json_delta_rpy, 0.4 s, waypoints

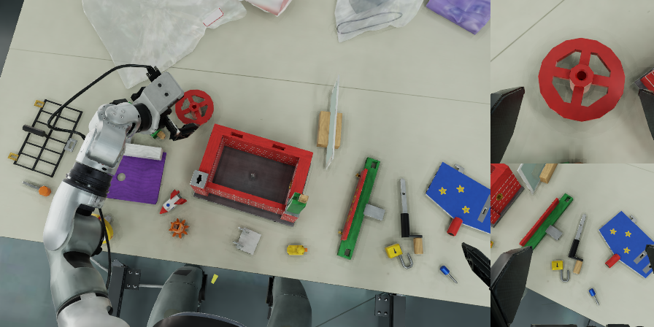R 240 -345 251, 61 31 -73, 45 -89 -1, 83. L 415 155 66, 52 -47 -72, -68 -73 -1, 83. Camera 141 -16 837, 24 4 -97, 17 -98 0

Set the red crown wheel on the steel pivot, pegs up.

{"right": {"position": {"x": 0.0, "y": 0.0, "z": 0.1}, "rotation": {"roll": 0.0, "pitch": -0.1, "yaw": 0.0}}, "left": {"position": {"x": 4.9, "y": -9.7, "z": -12.1}, "rotation": {"roll": -1.0, "pitch": 0.1, "yaw": 11.7}}}
